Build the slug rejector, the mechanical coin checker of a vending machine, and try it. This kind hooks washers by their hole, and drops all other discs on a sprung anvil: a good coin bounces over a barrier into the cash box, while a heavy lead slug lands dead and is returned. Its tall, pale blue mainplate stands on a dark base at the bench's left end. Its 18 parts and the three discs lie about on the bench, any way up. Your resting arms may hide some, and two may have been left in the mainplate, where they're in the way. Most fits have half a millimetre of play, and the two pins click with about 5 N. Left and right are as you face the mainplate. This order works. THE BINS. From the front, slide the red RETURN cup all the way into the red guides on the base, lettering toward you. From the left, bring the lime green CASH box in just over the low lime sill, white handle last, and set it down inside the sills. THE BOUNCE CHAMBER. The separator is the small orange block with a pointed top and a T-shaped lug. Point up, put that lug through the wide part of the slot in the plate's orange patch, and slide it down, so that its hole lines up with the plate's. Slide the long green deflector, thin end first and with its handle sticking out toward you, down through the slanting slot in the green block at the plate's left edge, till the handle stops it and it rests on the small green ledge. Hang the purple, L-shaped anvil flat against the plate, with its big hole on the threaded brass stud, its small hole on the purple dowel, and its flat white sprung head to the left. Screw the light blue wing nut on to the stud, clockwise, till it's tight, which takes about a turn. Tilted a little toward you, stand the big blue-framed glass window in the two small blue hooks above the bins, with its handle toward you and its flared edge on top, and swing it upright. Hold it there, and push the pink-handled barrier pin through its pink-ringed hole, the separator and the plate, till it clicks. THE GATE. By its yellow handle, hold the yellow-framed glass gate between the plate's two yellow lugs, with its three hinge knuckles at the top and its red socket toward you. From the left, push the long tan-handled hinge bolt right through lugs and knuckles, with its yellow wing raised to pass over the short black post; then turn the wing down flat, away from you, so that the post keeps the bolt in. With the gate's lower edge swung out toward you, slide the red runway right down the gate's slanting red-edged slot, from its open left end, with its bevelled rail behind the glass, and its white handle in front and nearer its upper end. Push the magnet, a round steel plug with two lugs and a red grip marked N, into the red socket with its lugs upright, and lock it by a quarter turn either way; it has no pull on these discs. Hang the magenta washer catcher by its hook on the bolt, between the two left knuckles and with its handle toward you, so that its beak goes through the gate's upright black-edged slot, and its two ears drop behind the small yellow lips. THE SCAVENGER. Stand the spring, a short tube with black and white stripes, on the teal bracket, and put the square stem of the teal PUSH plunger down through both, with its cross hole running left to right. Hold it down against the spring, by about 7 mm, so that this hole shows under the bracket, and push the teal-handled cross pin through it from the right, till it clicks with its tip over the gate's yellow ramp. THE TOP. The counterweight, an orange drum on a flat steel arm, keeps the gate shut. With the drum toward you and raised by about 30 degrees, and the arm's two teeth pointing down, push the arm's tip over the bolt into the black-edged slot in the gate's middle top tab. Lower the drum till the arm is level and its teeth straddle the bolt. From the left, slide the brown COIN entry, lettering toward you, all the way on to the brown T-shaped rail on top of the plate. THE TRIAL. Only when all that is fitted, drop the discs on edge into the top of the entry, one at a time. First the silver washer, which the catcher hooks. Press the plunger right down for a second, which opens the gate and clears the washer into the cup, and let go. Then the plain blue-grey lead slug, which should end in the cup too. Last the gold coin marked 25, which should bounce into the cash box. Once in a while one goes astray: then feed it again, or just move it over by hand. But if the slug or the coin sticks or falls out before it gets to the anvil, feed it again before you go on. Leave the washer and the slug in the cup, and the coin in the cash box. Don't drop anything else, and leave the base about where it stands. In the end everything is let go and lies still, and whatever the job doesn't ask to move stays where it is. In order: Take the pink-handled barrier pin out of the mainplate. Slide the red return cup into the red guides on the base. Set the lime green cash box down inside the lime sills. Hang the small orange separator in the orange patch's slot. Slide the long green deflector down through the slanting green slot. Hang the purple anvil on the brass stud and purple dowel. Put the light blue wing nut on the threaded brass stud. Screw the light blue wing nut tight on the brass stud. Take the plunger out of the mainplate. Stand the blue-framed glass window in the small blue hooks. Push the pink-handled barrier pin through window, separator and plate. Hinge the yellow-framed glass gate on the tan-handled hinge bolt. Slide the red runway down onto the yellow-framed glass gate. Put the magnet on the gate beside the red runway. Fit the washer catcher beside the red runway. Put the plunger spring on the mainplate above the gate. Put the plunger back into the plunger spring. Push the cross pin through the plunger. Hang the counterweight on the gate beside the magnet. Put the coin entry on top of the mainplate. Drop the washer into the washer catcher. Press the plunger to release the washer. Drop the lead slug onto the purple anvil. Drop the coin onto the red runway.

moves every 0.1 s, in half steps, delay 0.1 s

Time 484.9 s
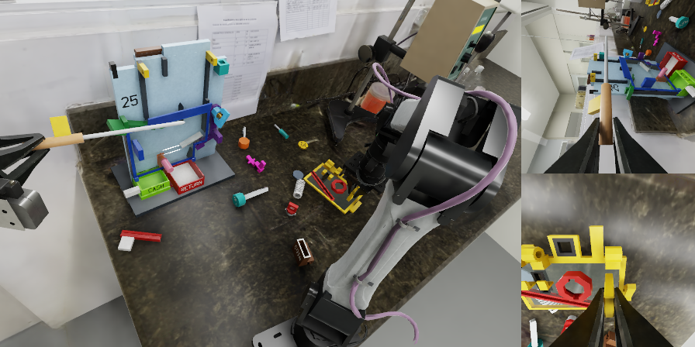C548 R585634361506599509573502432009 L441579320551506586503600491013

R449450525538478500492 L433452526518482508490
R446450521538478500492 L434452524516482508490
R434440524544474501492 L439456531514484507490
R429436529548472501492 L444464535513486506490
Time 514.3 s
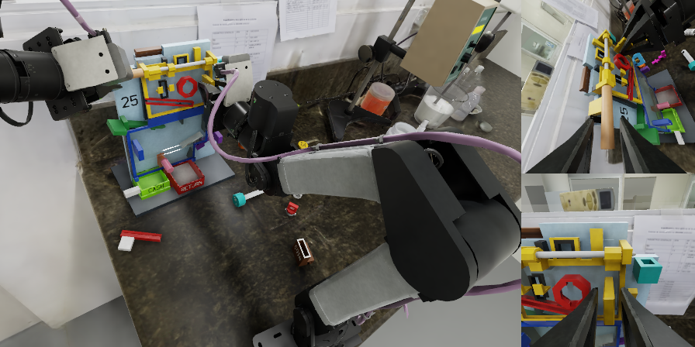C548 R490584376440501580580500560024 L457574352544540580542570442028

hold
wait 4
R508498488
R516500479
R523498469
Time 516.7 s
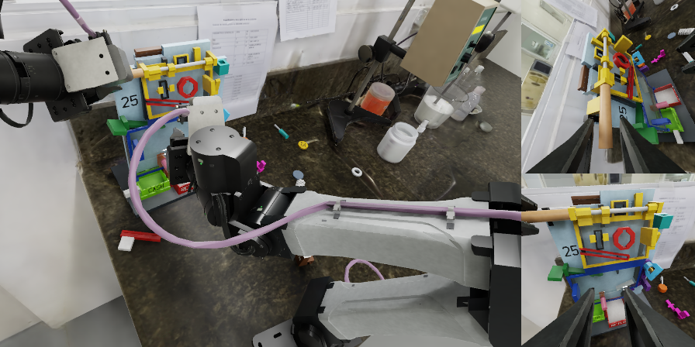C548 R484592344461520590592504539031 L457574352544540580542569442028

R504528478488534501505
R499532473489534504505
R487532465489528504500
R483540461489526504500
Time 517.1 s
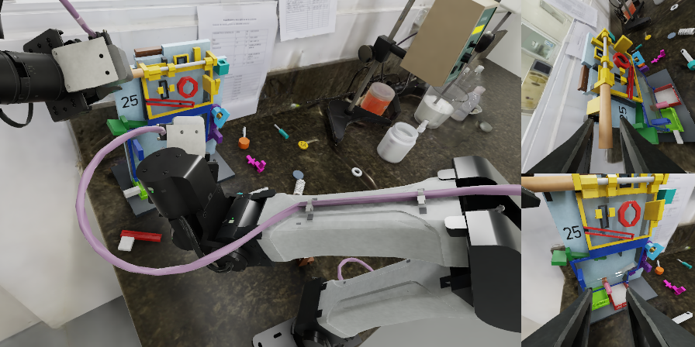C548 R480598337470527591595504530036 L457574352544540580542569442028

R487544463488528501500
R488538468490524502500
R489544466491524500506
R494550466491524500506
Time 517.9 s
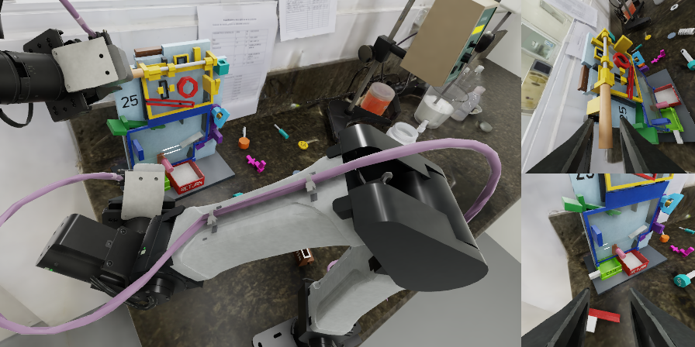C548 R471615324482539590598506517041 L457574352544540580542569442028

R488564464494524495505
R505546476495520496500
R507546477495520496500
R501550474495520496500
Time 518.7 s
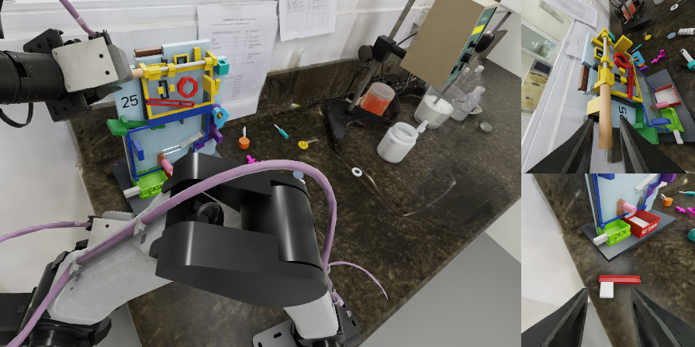C548 R462634313495548588600506502046 L457574352544540580542569442028

R502534486498510490500
R511520492501506489500
R511514496501504489500
R508512497501504487500
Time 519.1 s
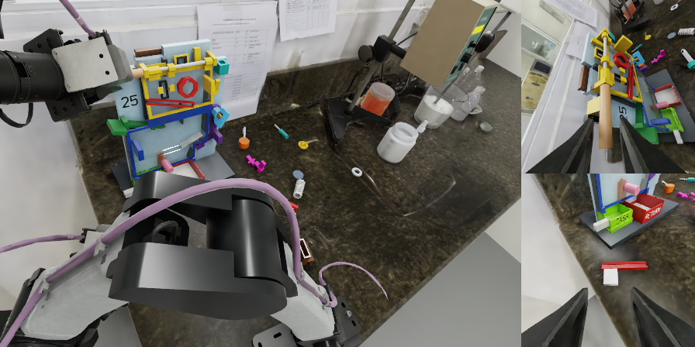C548 R461639311497550587600506500046 L457574352544540580542569442028

R505514498501504487500
R506514496503502488500
R508512497504502486500
R506512496504502486500
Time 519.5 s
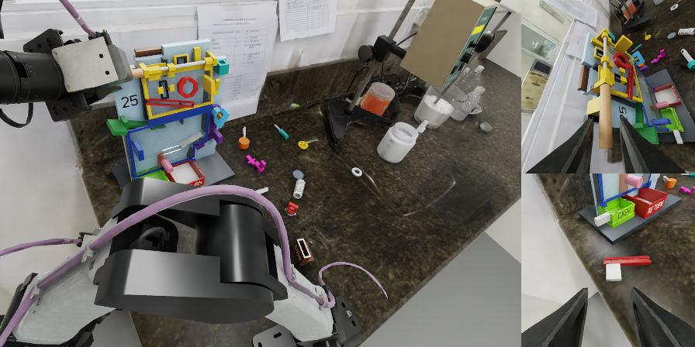C548 R459642310498550586600506499046 L457574352544540580542569442028

R505512498504502486500
R511508501503502488500
R514504502504502486500
R516500503503502488500
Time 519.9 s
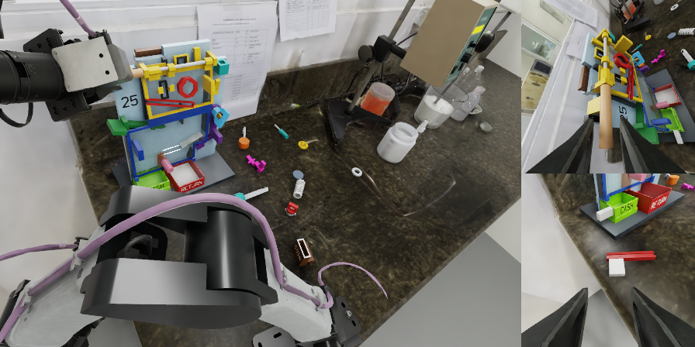C548 R458643309498551586600506499046 L457574352544540580542569442028

R516500503503502488500
R515498505504502486500
R515498505504502486500
R514498504503502488500
R514498504504500491500
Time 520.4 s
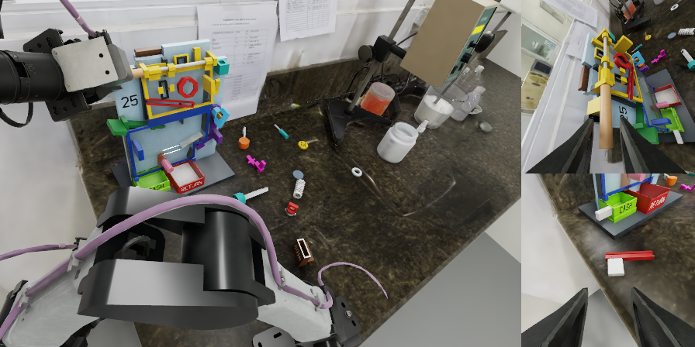C548 R459643309500550586600503498046 L457574352544540580542569442028

R509498504503500495500
R505498503
R504498502
hold
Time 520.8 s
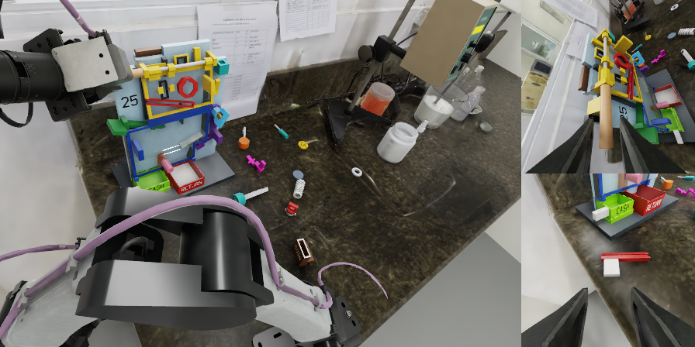C548 R460643309501550587600501498046 L457574352544540580542569442028

hold
hold
R496506514502498501500
R491512524501494503500
R490518535501494503500
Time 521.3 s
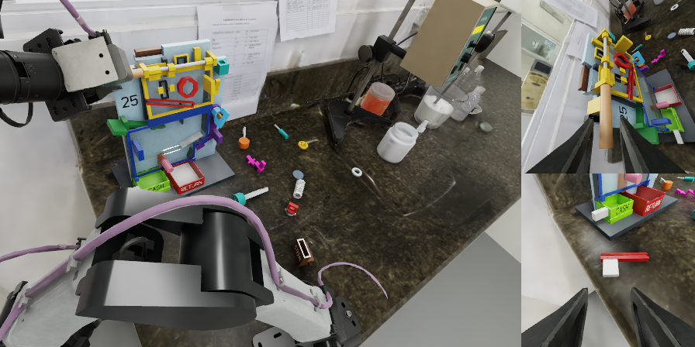C548 R461645310501550587600499500046 L457574352544540580542569442028

R490514540
R484504534501498507500
R483500527501498507500
R483498523501498507500
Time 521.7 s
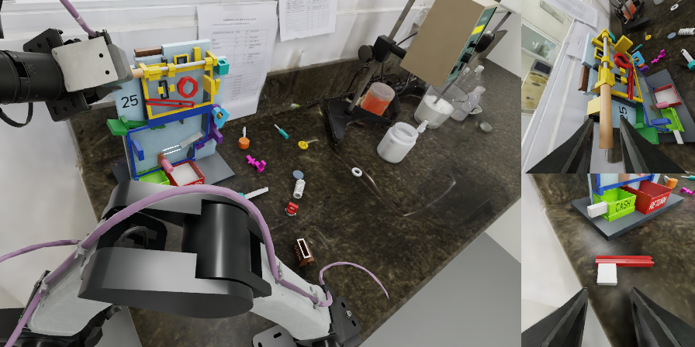C548 R461648314501550587600499500046 L457574352544540580542569442028

R489500524499498506500
R493500523
R494498522500500504500
R493498519
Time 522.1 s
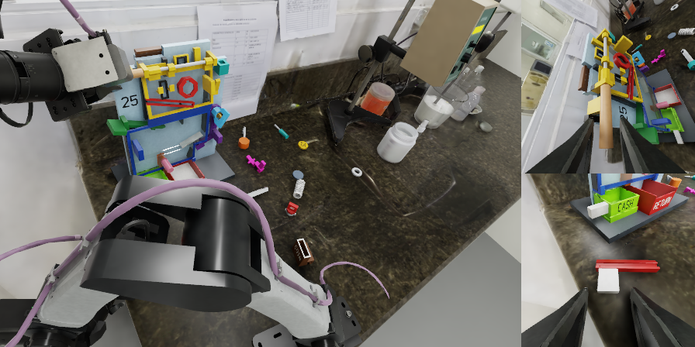C548 R461649317500549587600498501046 L457574352544540580542569442028

R498498519498502504500
R498498514
R498498510
R495498506
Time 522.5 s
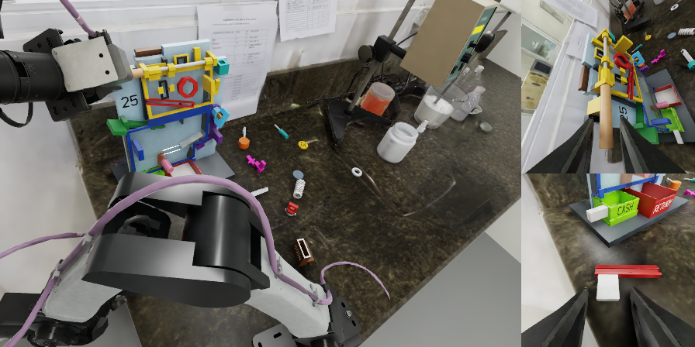C548 R461649319501548588600498500046 L457574352544540580542569442028

R496498505
R496498505496502505500
R496498505
R496498505
R495498502
R494498499
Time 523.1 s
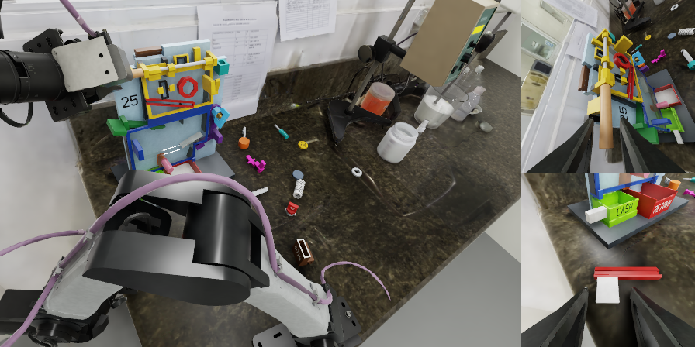C548 R461649319501548588600499499046 L457574352544540580542569442028

R496498498
R496498498
R496498498
R496498498
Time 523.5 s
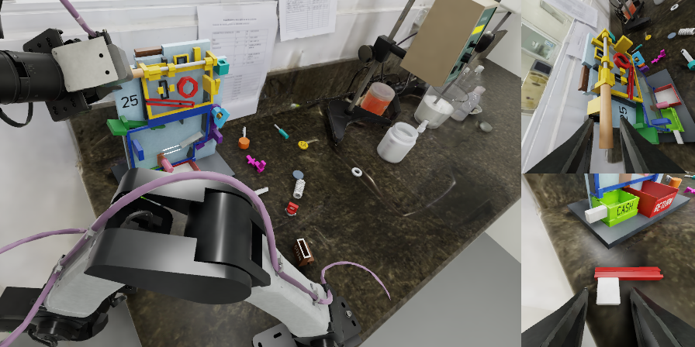C548 R461649319501550587600500499046 L457574352544540580542569442028

hold
hold
hold
R498498499500498500460
R498498499502500501460
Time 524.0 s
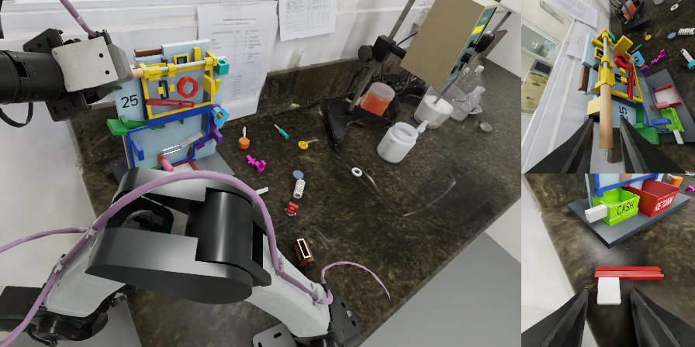C548 R461649319501550587600500499024 L457574352544540580542569442028

R500498500502500501476
R500498500503500499478
R500498500503500499478
R500498500503500499478
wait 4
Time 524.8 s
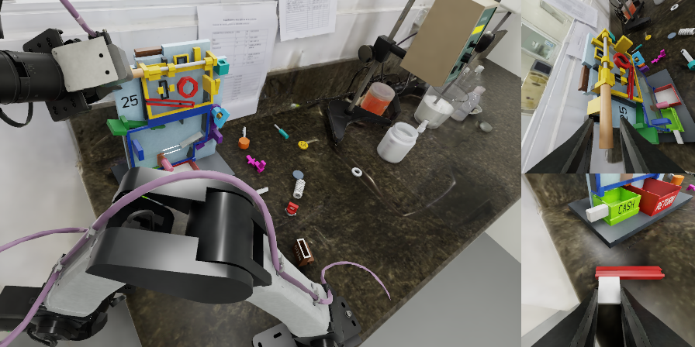C548 R461649319501550586600500499023 L457574352544540580542569442028

L496496485498502499500
L491492472
L488486464501504498500
L486486460504506497500
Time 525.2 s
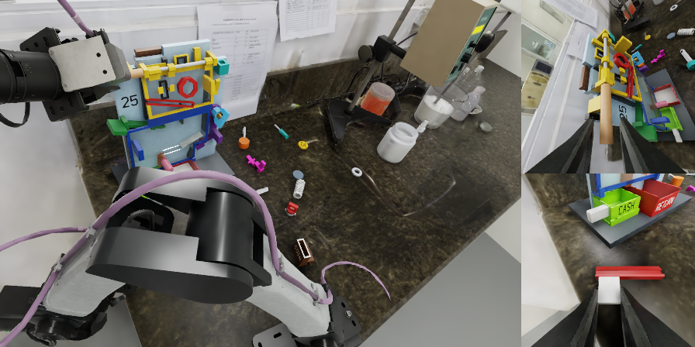C548 R461649319501550587600500499023 L456571350544539581542570443028

R504484500501500498490 L488498464504508497500
R507468499500498496490 L493514468502510496500
R510450493496496498490 L495522473504514495500
R510430489495492502490 L496522476511516494500
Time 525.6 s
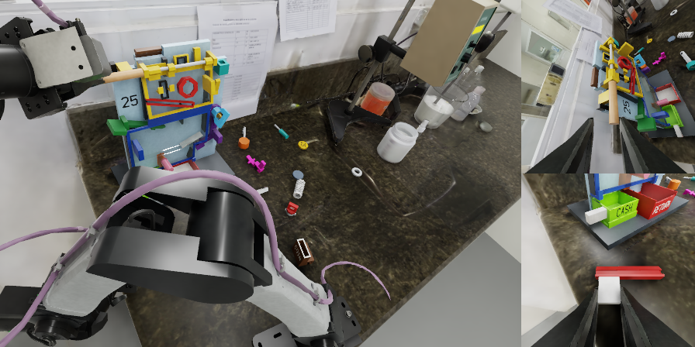C548 R461645319501549587600500499023 L453569345547535581541572444028

R519422478491484505490 L497518479516518494500
R530426468488478501490 L500514480520520494500
R534430461485470499490 L503510479524520496500
R527432462480468500490 L502510477527522495500
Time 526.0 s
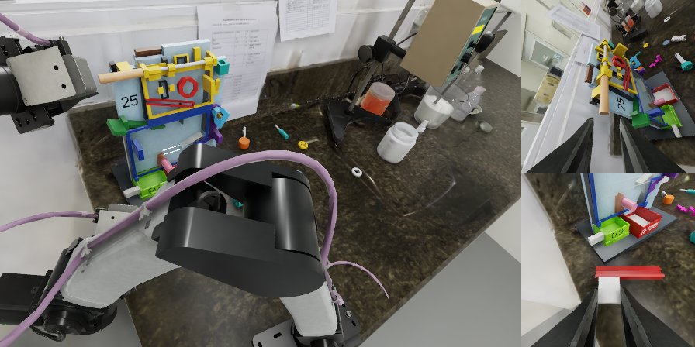C548 R467630316491551585600503508023 L451572342553528580540575447028

R516452470483472499490 L502506481521518497500
R508450477480470500490 L500506480524520496500
R508450479479464497490 L499510478524522496500
R507458481481466498490 L499518478520518496500
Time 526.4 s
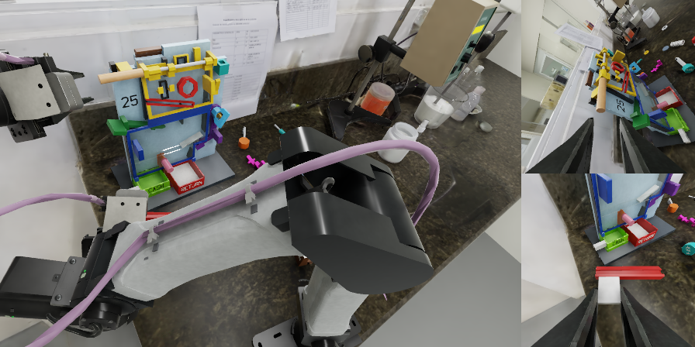C548 R469621314482556581598504519023 L450573340559519578538579452028

R496446489481464502490 L499520479518518495500
R492444498481464502490 L500522480518518495500
R491444505479462501490 L496528480514516493500
R482438509480462504490 L495536482508514493500
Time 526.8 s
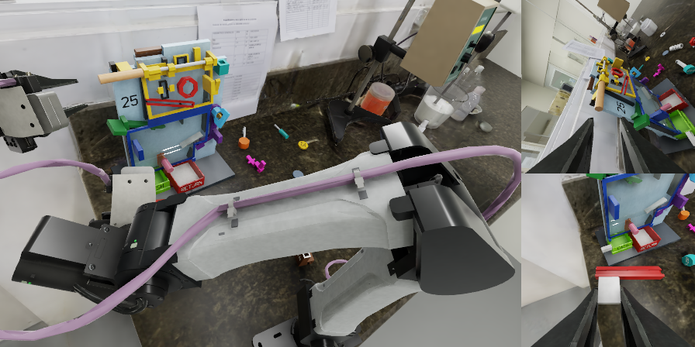C548 R471609315470560574595509531023 L450573337565510576535584459028

R472436513481460507490 L494540484506514492500
R463430518481460509490 L493540486504514491500
R456424524483460512490 L493542486502512490500
R452422526484462515490 L494540489500510491500
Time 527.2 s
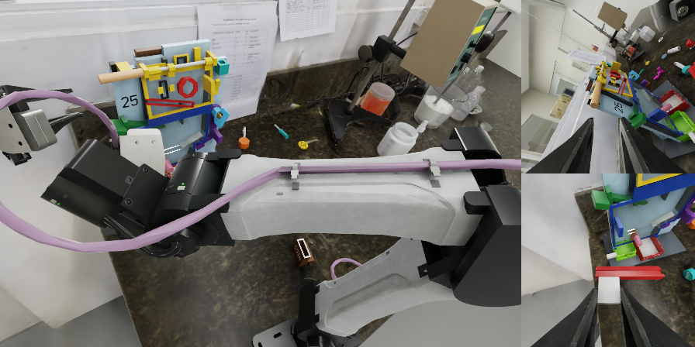C548 R469597323460565564590514541023 L448577335569504572534586462028

R452424526484462515490 L495538487498508490500
R449426529487466514490 L493538490495506491500
R447430533489468515490 L493546492492504489500
R445442532490470513490 L494548495489502490500
